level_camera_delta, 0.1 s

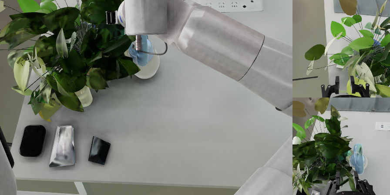R -117 545 487, -28 75 60, 96 25 14, 29. L -468 577 488, 24 75 62, 97 -18 -15, 24. Camera 857, -11 88 47, 99 13 0

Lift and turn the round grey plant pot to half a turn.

R513498478501499500501 L480497484501502501501
